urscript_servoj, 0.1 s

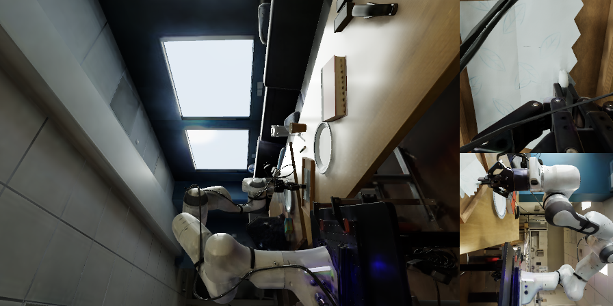R joints 49 51 9 -99 -12 148 -97, 345 545 46, -2 0 -100, -34 -94 1, 8. Camera 147 -866 408, 27 96 4, 1 4 -100
servoj([0.8536, 0.8885, 0.1498, -1.7363, -0.2009, 2.5917, -1.6877])
rq_move(230)

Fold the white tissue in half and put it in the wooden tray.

servoj([0.8614, 0.8703, 0.1309, -1.7927, -0.2133, 2.6405, -1.6677])
rq_move(255)
